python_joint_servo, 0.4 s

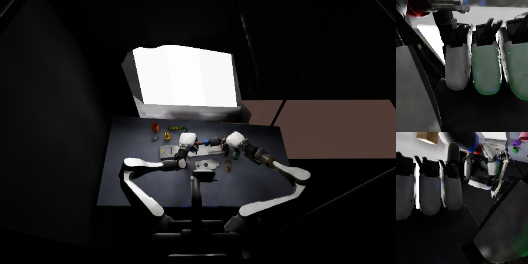R joints -36 -48 62 -25 27 -33, 448 -171 120, -11 56 -82, -86 -47 -21, 91, tips 25 133 70, 28 15 79, 19 75 5, 35 73 -7, 50 72 -24. L joints 35 -80 63 125 59 -83, 506 20 87, 30 -81 -51, 93 12 35, 25, tips 38 -103 66, 38 -52 68, 19 -76 8, 34 -74 -5, 46 -74 -24. Camera -182 24 1294, 54 -1 -84, 0 -100 1
right.servo_j([-0.628, -0.839, 1.080, -0.439, 0.469, -0.568])
right.gripper.move(0.091)
right.move_thumb(0.025, 0.133, 0.070)
right.move_index(0.028, 0.015, 0.079)
right.move_middle(0.019, 0.075, 0.005)
right.move_ring(0.035, 0.073, -0.007)
right.move_little(0.050, 0.072, -0.024)
left.servo_j([0.607, -1.400, 1.106, 2.176, 1.035, -1.444])
left.gripper.move(0.025)
left.move_thumb(0.038, -0.103, 0.066)
left.move_index(0.038, -0.052, 0.068)
left.move_middle(0.019, -0.076, 0.008)
left.move_ring(0.034, -0.074, -0.005)
left.move_little(0.046, -0.074, -0.024)

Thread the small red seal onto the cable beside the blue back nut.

right.gripper.move(0.095)
right.move_thumb(0.025, 0.133, 0.071)
right.move_index(0.028, 0.016, 0.079)
left.servo_j([0.603, -1.409, 1.111, 2.180, 1.033, -1.446])
left.gripper.move(0.000)
left.move_thumb(0.039, -0.103, 0.066)
left.move_index(0.038, -0.052, 0.069)
